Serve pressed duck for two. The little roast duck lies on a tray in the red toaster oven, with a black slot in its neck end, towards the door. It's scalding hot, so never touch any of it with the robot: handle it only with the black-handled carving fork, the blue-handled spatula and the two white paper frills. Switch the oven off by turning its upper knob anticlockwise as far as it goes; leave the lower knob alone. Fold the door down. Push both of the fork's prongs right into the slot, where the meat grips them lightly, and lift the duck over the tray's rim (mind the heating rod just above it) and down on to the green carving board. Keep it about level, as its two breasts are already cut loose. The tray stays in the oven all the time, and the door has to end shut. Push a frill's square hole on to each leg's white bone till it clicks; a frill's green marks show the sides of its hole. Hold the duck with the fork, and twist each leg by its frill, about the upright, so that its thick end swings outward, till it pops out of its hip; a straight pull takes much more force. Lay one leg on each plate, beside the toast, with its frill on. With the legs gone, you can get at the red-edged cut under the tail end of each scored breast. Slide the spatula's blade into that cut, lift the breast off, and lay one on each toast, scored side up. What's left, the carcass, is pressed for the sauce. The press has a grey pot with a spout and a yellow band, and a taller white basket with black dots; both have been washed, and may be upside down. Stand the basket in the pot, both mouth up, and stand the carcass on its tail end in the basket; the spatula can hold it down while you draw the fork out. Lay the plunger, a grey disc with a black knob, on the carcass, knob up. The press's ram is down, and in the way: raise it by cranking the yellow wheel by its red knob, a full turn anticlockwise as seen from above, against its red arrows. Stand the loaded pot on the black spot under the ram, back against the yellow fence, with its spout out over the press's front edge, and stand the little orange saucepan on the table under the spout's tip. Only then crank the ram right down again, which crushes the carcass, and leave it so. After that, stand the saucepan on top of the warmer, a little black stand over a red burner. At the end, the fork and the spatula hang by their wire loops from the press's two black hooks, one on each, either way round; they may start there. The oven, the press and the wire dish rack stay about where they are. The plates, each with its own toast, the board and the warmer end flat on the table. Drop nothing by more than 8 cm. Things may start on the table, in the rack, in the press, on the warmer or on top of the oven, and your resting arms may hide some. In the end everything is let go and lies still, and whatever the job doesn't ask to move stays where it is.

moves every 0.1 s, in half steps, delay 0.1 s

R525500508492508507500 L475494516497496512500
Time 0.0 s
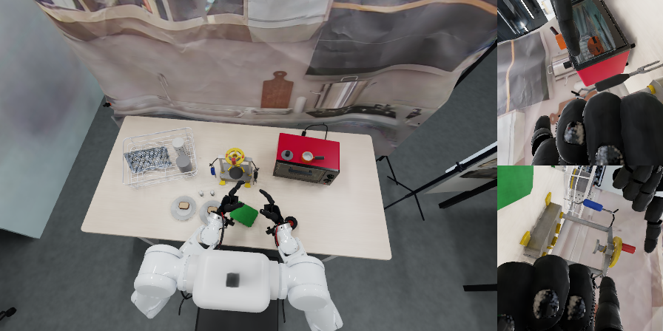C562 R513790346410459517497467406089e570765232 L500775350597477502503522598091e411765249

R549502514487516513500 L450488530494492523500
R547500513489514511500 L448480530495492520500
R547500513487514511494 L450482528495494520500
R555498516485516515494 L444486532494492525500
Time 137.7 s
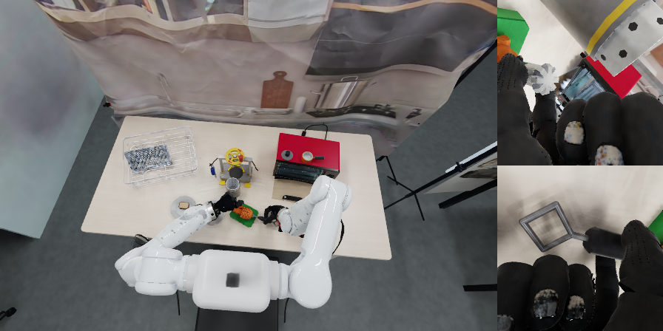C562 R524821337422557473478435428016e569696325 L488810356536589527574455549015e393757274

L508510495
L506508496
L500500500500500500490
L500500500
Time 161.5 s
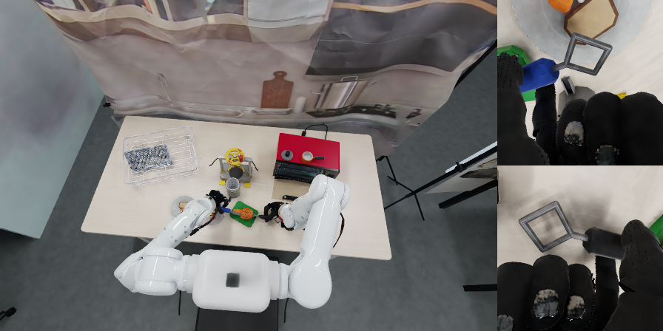C562 R525821340426557463488435425016e568695326 L471810349526590464516533593018e394758269

L514500499
L514500499
L512500499
L512500499
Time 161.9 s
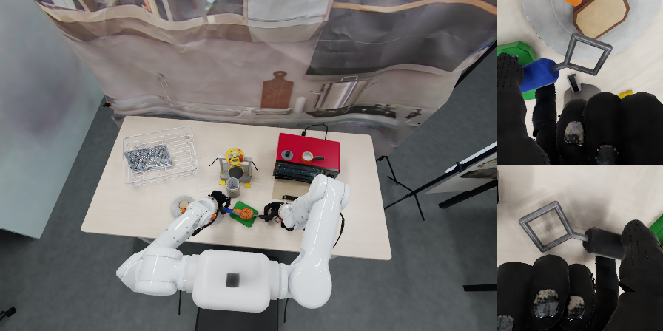C562 R525821340426557463488435425016e568695326 L474810348526590464516533593018e395759270

L512500497
L512502497500500498490
L512504499
L510504499500500496490
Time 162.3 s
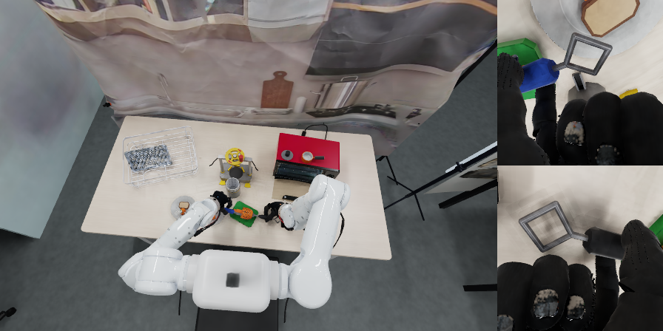C562 R525821340426557463488435425016e568695326 L476810348526590464516533593018e397760270

L510504499
L512504497500500496490
L512504497
L506504498
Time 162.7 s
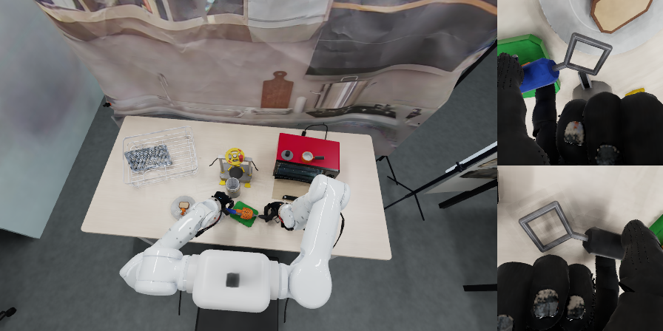C562 R525821340426557463488435425016e568695326 L478811347528589464517532593018e398761270

hold
hold
hold
L500492502
L500484500
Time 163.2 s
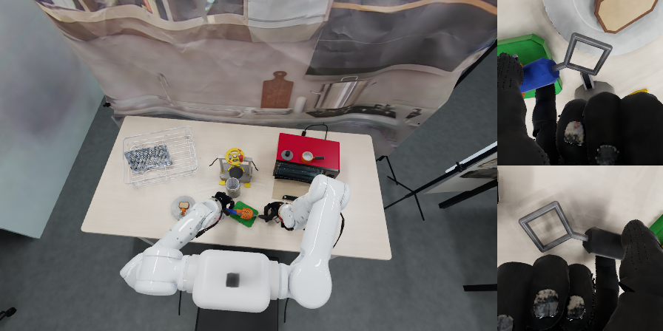C562 R525821340426557463488435425016e568695326 L479811347529589464517532593018e398761270

L500470502
L498462504
L498456504
L498454502
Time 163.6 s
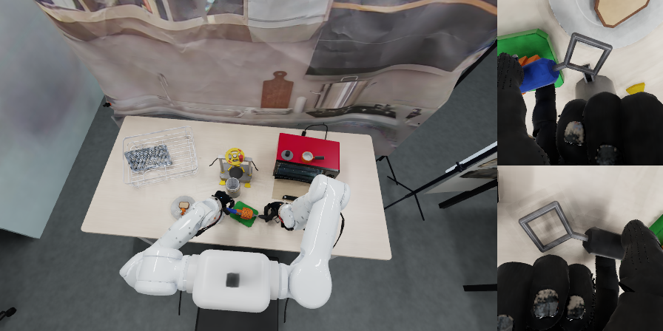C562 R525821340426557463488435425016e568695326 L479806347528589463517533593018e397760271

L498470504
L498488504
hold
hold
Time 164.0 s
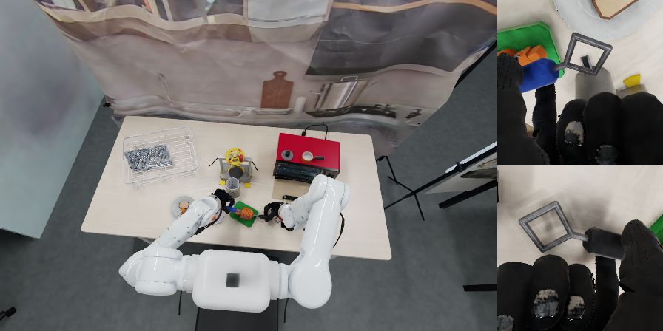C562 R525821340426557463488435425016e568695326 L479801347529589464518532593018e397760272

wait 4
L471490508
L443484514498502500490
L449488516
L451492516
L441494514500502498490
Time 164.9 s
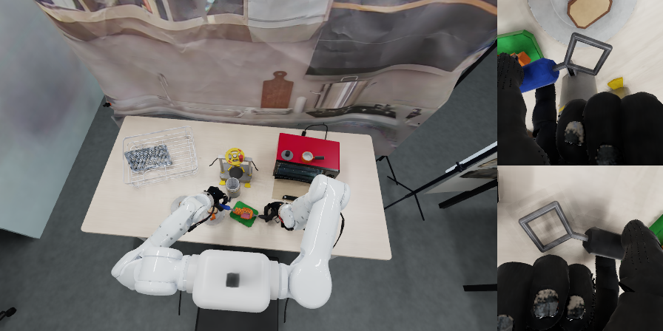C562 R525821340426557463488435425016e568695326 L470799349528588463518533592018e391756271

L447496516
L445506516498500502490
L439512514
L447512516500502502490
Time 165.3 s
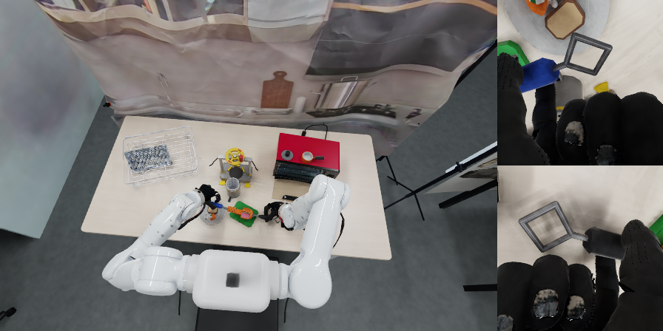C562 R525821340426557463488435425016e568695326 L460799352529588461520534592018e386751270

L449516514
L441522514498502500490
L447520512
L451524512
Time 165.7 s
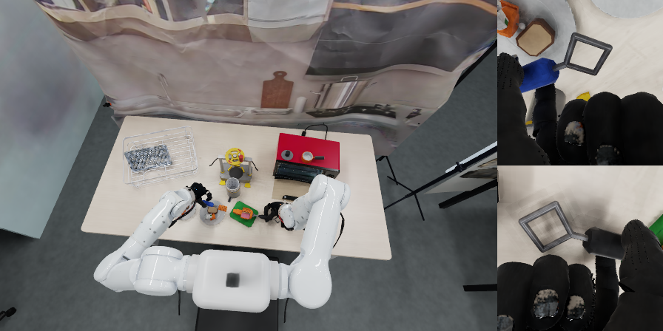C562 R525821340426557463488435425016e568695326 L449802354527588461521534591018e381747269

L449528512498502500490
L453528511
L465528511
L473528508
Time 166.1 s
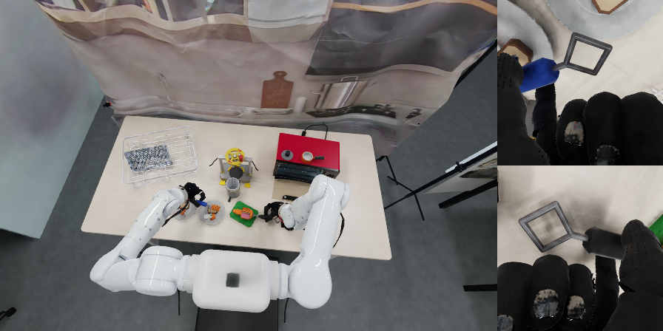C562 R525821340426557463488435425016e568695326 L440806357527587460522535591018e380745269

L474528506500502500490
L482522503
L488514501
L496514500
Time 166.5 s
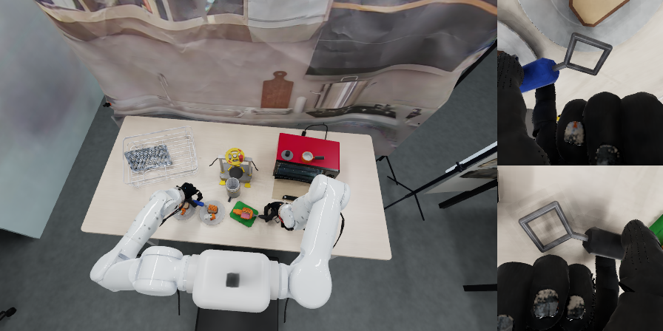C562 R525821340426557463488435425016e568695326 L436811358527587460522535591018e380745269

L498516498
L500518498
L502518498
L502518498
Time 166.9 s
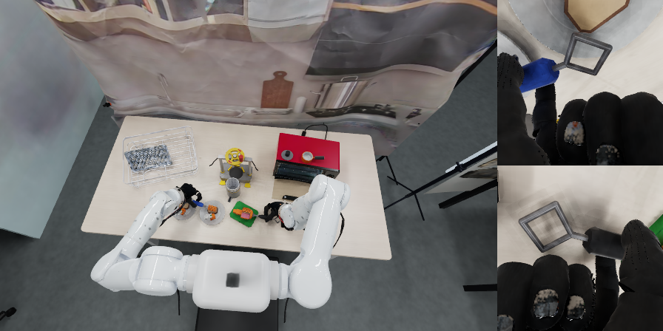C562 R525821340426557463488435425016e568695326 L435813358527588460522535591018e380745269

L502516498
L502510500
L502506500
hold
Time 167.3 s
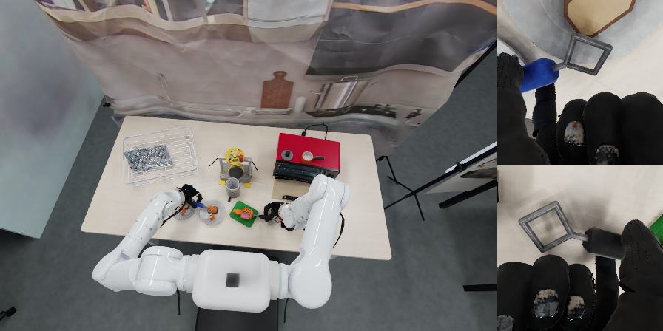C562 R525821340426557463488435425016e568695326 L435815358527587460522535591018e381746269

hold
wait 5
L496506500500498500490
L492510503
L494510500
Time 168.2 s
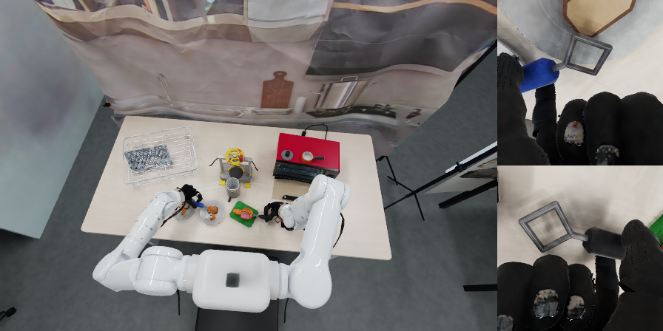C562 R525821340426557463488435425016e568695326 L435816358527587460522535591018e381746269

L498508500
hold
hold
L492500501
